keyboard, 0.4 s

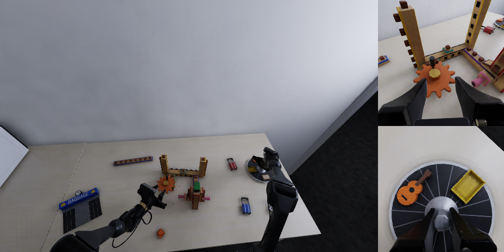R 507 927 533, 22 93 29, 78 1 -63, 20. L -132 842 340, 43 46 78, 88 -2 -48, 44. Camera 971, 2 72 69, 100 -2 0

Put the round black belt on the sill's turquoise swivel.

R> a12 r36 s2 q1 x13
